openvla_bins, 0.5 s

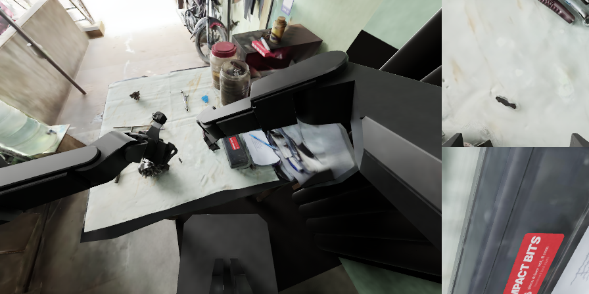R 28 -33 596, 41 37 84, 76 -65 -8, 98. L -184 3 484, 25 2 97, 88 40 -24, 59. Base. Camera 580, -1 -50 -87

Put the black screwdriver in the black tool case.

160 122 89 136 75 133 254 128 128 128 128 128 128 154 128 128 129
